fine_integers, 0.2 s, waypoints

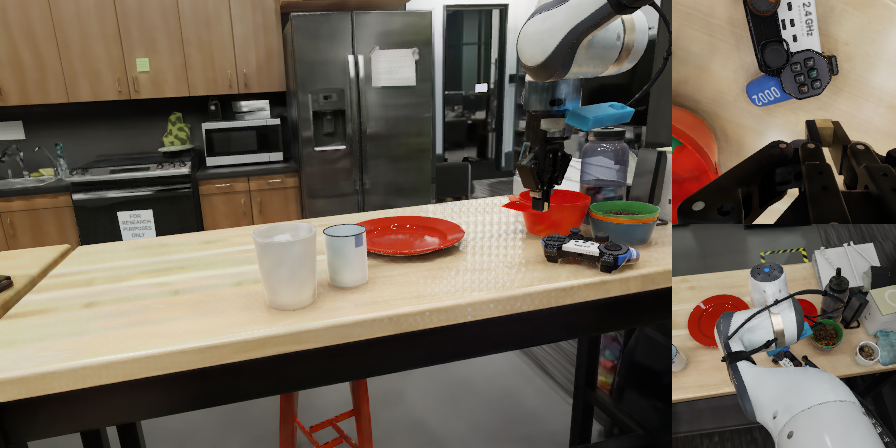R 465 -147 104, 5 -1 -100, 1 100 -1, 14. Camera 3 605 314, 80 -53 -27, -57 -82 -7
46549,-14707,10388,205,30934,-165,1352

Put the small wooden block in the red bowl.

49126,-18704,11151,601,30836,94,0
